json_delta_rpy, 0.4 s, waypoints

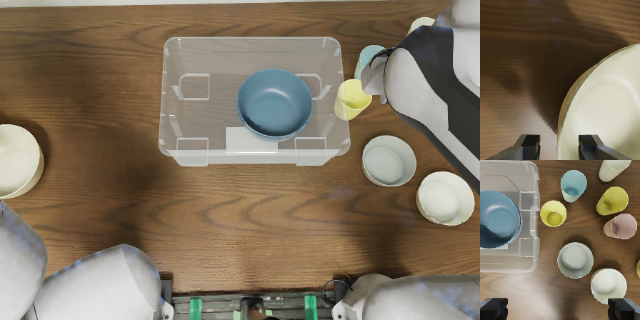R 329 -249 322, -1 -1 -100, 2 -100 1, 78. L 302 623 68, -1 -20 -98, 3 -98 20, 31. Camera 30 38 891, 32 -1 -95, 0 -100 1

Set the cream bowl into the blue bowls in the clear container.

{"right": {"grip": 0.98}, "left": {"position": {"x": 0.9, "y": 0.6, "z": -1.5}, "rotation": {"roll": 0.2, "pitch": -0.5, "yaw": -0.5}, "grip": 0.37}}
